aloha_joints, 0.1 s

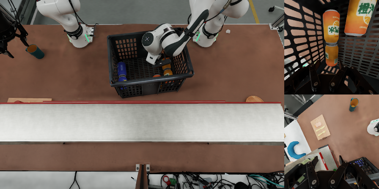R joints 11 -33 -9 -125 -9 106 117, 441 -546 485, 24 -6 -97, -89 38 -24, 81. L joints -31 18 -26 -122 9 111 -73, 246 164 112, -23 38 -90, 10 -91 -41, 77. Camera 830 11 1019, -32 -1 -95, 0 100 -1
[-0.549, 0.319, -0.461, -2.132, 0.163, 1.938, -1.271, 0.87, 0.197, -0.576, -0.161, -2.175, -0.154, 1.856, 2.044, 0.91]

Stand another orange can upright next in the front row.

[-0.544, 0.341, -0.466, -2.106, 0.157, 1.930, -1.258, 0.86, 0.197, -0.576, -0.161, -2.175, -0.154, 1.856, 2.044, 0.90]
